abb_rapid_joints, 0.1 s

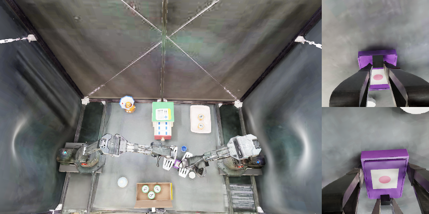R joints 10 8 38 -6 39 -145, -42 -132 16, 4 11 -99, -93 37 0, 53. L joints 0 37 -12 -4 54 -158, -21 -79 31, -7 -20 -98, 93 -37 1, 14. Camera -212 17 1258, 43 -1 -90, 1 -100 1
T_ROB_R: MoveAbsJ [9.8,8.3,37.6,-6.2,38.7,-144.8], vmax, fine, tool0;
T_ROB_R: g_MoveTo 52.8;
T_ROB_L: MoveAbsJ [0.3,37.5,-11.7,-3.6,53.8,-157.6], vmax, fine, tool0;
T_ROB_L: g_MoveTo 13.5;

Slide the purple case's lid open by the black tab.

T_ROB_R: g_MoveTo 38.5;
T_ROB_L: MoveAbsJ [0.5,37.1,-11.2,-3.7,53.7,-157.4], vmax, fine, tool0;
T_ROB_L: g_MoveTo 1.7;
